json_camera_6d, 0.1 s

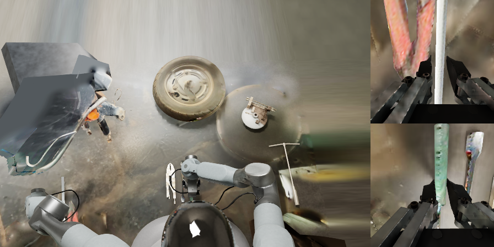R 31 360 1570, 0 52 86, -100 3 -2, 17. L -642 496 1519, 3 49 87, -98 17 -7, 21. Camera 1612, 0 -37 -93
{"right": {"position": [0.031, 0.360, 1.570], "rotation": [0.037, 0.856, -0.515, -0.999, 0.032, -0.019], "gripper": 0.017}, "left": {"position": [-0.642, 0.496, 1.519], "rotation": [0.179, 0.853, -0.491, -0.983, 0.169, -0.066], "gripper": 0.021}}

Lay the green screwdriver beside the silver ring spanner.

{"right": {"position": [0.031, 0.359, 1.570], "rotation": [0.030, 0.857, -0.515, -1.000, 0.026, -0.016], "gripper": 0.030}, "left": {"position": [-0.643, 0.496, 1.519], "rotation": [0.188, 0.853, -0.487, -0.982, 0.173, -0.075], "gripper": 0.000}}
